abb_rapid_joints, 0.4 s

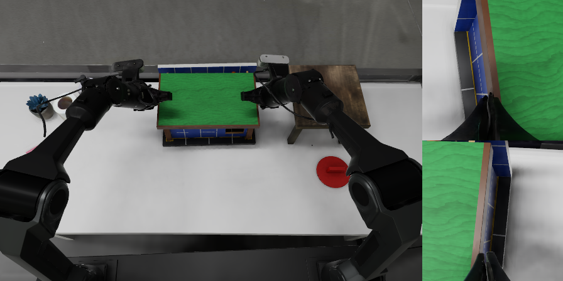R joints 17 107 -85 8 43 9, 445 -140 150, 42 23 -88, 11 -97 -21, 0. L joints -15 107 -80 -20 39 3, 446 151 156, 44 -30 -85, -13 -95 27, 0. Camera 3 5 849, 42 -1 -91, -2 -100 0
T_ROB_R: MoveAbsJ [16.6,107.4,-84.7,7.6,42.6,8.8], vmax, fine, tool0;
T_ROB_R: g_MoveTo 0.0;
T_ROB_L: MoveAbsJ [-15.3,107.1,-80.2,-20.4,38.5,3.0], vmax, fine, tool0;
T_ROB_L: g_MoveTo 0.0;

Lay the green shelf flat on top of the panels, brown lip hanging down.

T_ROB_R: MoveAbsJ [17.7,105.9,-86.9,8.7,44.2,9.2], vmax, fine, tool0;
T_ROB_L: MoveAbsJ [-15.8,105.9,-80.9,-23.1,39.7,3.9], vmax, fine, tool0;
